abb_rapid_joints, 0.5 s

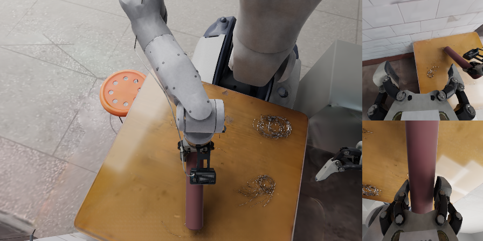R joints -17 -72 -2 -64 -7 30 72, 506 -74 102, 11 4 -99, 34 -94 0, 60. L joints 62 -61 -76 -112 58 15 -75, 561 238 359, 81 -13 -58, -16 -99 0, 126. Camera 698 -52 816, -37 -13 -92, -34 94 0
T_ROB_R: MoveAbsJ [-17.3,-72.1,-2.3,-64.5,-6.9,29.7,72.0], vmax, fine, tool0;
T_ROB_R: g_MoveTo 60.5;
T_ROB_L: MoveAbsJ [62.0,-61.3,-76.3,-111.7,57.7,14.7,-75.2], vmax, fine, tool0;
T_ROB_L: g_MoveTo 126.2;

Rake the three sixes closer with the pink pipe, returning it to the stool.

T_ROB_R: MoveAbsJ [-17.9,-60.2,-5.2,-91.1,-8.5,37.7,72.9], vmax, fine, tool0;
T_ROB_R: g_MoveTo 19.4;
